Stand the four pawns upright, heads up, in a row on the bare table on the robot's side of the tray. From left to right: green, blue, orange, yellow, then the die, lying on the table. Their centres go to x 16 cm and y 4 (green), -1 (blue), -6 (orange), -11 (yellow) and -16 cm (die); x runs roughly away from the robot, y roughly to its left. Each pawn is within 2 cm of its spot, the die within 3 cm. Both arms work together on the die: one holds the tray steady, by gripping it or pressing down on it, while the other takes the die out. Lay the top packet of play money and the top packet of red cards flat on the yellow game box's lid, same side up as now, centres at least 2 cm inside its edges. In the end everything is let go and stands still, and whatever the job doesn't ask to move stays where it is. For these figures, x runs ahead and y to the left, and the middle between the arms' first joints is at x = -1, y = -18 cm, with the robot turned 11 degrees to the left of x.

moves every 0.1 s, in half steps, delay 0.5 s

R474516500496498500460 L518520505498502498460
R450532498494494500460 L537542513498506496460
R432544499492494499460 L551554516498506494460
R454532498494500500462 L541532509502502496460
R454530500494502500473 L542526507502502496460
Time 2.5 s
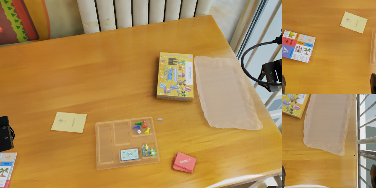C555 R586634351488588545596499527098 L416635312493589546597496523098

R448534504494502500492 L545530512504502496472
R434546503492500499500 L553544514502504494489
R454538502492504499500 L539532509
R454536502492504499500 L539532509502500494500
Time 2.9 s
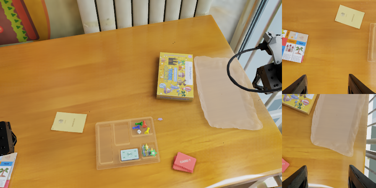C555 R578640350485590540594501534038 L421643314497591542598494520038

R446536504494502500500 L545534514502502494500
R432546503492498499500 L553544514500504494500
R452538502492502497500 L539530509
R454538502492502497500 L539532511502500494500
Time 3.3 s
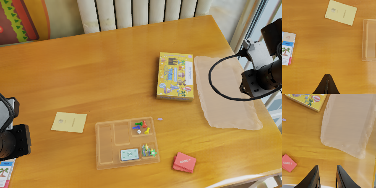C555 R568646350483592536593502537021 L429651316501591541598491516000

R446540504494500498500 L545538516502502494500
R432548503492498497500 L555550516501504492500
R450540502492500497500 L539536511498502494500
R452540502492502499500 L539540511498502494500
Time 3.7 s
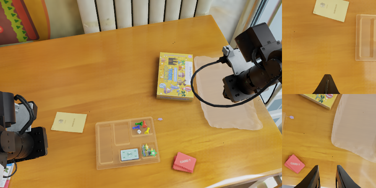C555 R558652349482593531592504540021 L436659318506592540598488513000

R446542504494500500500 L547546518498504494500
R432552501490496499500 L557560516497506492500
R450544498490498497500 L541546511494502494500
R448542498492498499500 L541546509495502492500
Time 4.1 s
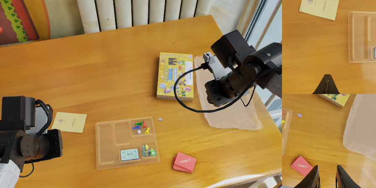C555 R549658349482595526590505543021 L443666321509591540598486511000

R438540501494498502500 L549546516499504492500
R426548500492496501500 L559558517497506490500
R444538502492498501500 L548546508495504492500
R439528505494498506500 L544544507495504492500
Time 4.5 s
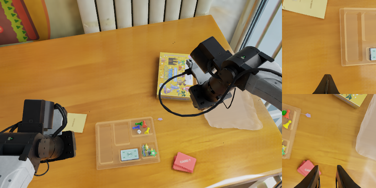C555 R540665349483596521589506545021 L450674323513591539598483507000

R429522508495496508500 L547544512497504490500
R413530509495494508500 L553552512495506490500
R429522506496496506500 L542542503493504489500
R429522506495496508500 L536536503497502492500
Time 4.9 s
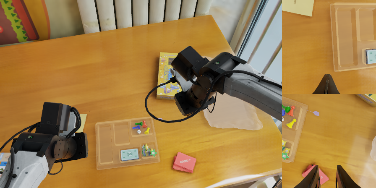C555 R532674348485598515588506548021 L457682326516591537598481505000

R423522510495496508500 L536532507498502494500
R411532509493494508500 L538540505
R429526504495496508500 L528534502
R431526505495496508500 L524532502
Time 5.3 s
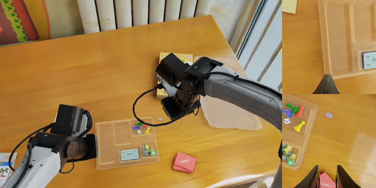C555 R524681348485598510586508550021 L463689328519592535598478503000

R433520507495496508500 L524528504
R429524508495496508500 L524532504
R438524503494496506500 L518530499
R454512504498498506500 L512520501
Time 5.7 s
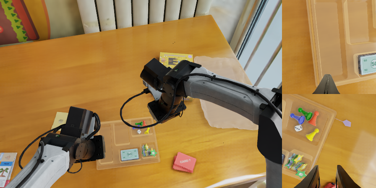C555 R514688348485599504585510552021 L468695329522592534597476502000

R461506505498498506500 L508512499
R466506503498500504500 L508506501
R466510503 L506504500
R470512500498500500500 L506504500
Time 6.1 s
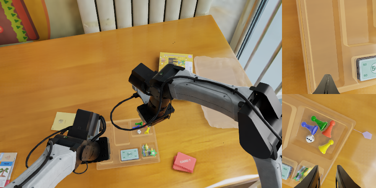C555 R506694348485599500583513554021 L471699330523591534597475502000

R472510500 L506504500
R472508504 L504504500
R472508504500502502500
R476506504498502500500
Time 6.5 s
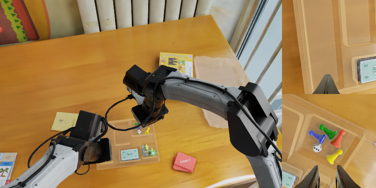C555 R503697349484599498582514555021 L471701330523592533597475502000

R478502502
R480498502
R480494502
R482494503
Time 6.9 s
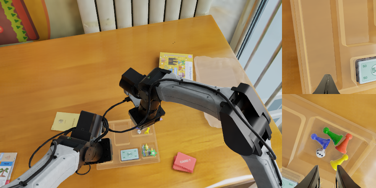C555 R501700348486599497582514555021 L472701330523591533597475502000

R482496503
R484496503
R486498501
R492498501
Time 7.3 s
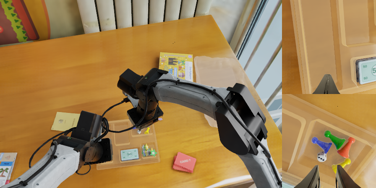C555 R500701349487599496583513554021 L472701330523591533597475502000

R496500500
hold
hold
R498510498498498500500 L500514502
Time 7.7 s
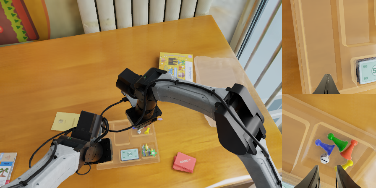C555 R498700349486599496583514554021 L472701330523591533597475502000

R496520494494498500500 L500526504
R496520494 L498524500
R498518496 L496522500
R498510498498500500500 L498518504
R500508498 L498518504
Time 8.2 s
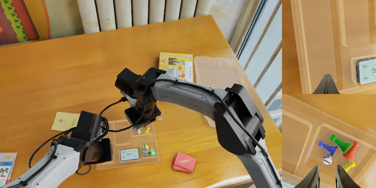C555 R498700349485599496583514554021 L472701330523591534597475502000

R500514498498500498500 L496518500
R502516498 L496516500
R500516498 L496512500
R502514498498498498500 L496514500
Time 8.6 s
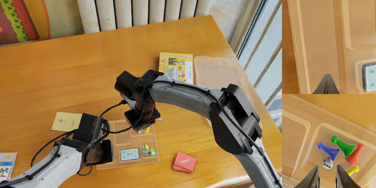C555 R498704348486599493583515554021 L472705331523591534597475502000

R502518498 L496514502
R502516498 L496512500
R500510500 L494512494
R502508498 L494512494
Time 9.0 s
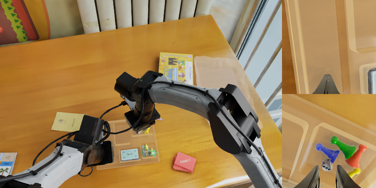C555 R498705348487599492583515553021 L472708331523591533597475502000

R502506498 L494512494
R502506498 L494512494
R502506498 L494512494
R502508498 L494512494
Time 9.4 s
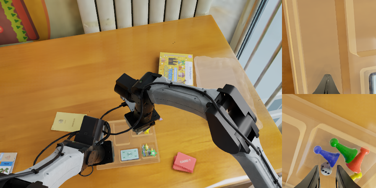C555 R498707347488599492583514553021 L473709332523591535597474502000

R504508496 L494512494
R504506496 L496510494
R506508494 L497510492
R506506496 L497510492
R504504496 L497512492
R502502498 L497510492
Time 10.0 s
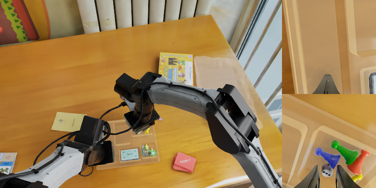C555 R497707348487599492583515553021 L473709332523591535597474502000

R504502498 L495510492
R502502498 L494510494
R502502498 L497510492
L497510492
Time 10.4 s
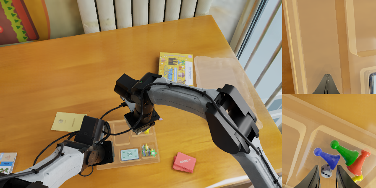C555 R498707348488599492583515553021 L473709332523591535597474502000

L497510492
L497510492
R502502498498500498486 L497510492
R502502498498500498486 L497510492
R500500500500502500495 L494510494
L494510494
L497510492
L497510492
